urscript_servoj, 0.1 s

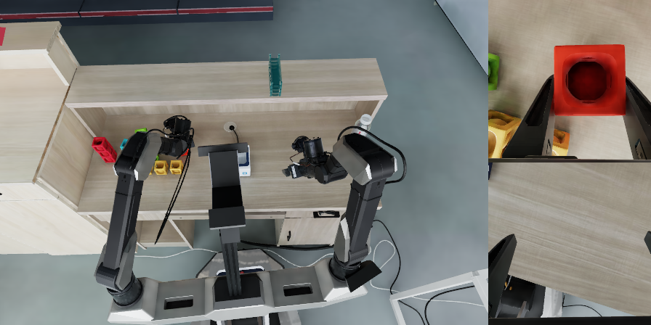R joints 14 95 -26 -30 -2 -1, 326 -256 140, 54 18 -82, 22 -97 -6, 106. L joints -23 135 -90 -5 26 -24, 528 186 76, 63 13 -77, 20 -98 -1, 44. Camera -190 -30 1108, 50 -3 -87, -10 -99 -2
servoj([0.2466, 1.6582, -0.4520, -0.5294, -0.0298, -0.0201]) # right
rq_move(0) # right
servoj([-0.3993, 2.3494, -1.5669, -0.0933, 0.4593, -0.4177]) # left
rq_move(149) # left

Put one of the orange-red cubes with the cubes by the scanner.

servoj([-0.3781, 2.2290, -1.3492, -0.2197, 0.4170, -0.3731]) # left
rq_move(183) # left
